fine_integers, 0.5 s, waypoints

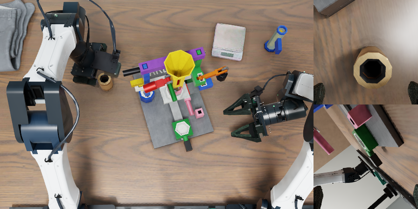R 257 -178 78, -13 92 -36, -49 -38 -79, 91. L 415 211 83, -3 -24 -97, -97 23 -3, 81. Camera 22 38 925, 33 0 -95, 0 -100 0
25663,-17768,7769,-19242,4148,4644,9068,41494,21051,8342,18328,-23225,2549,8081

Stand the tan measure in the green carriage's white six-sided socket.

25688,-17768,7782,-19242,4146,4639,9064,40614,20170,4623,17946,-23144,2319,8136
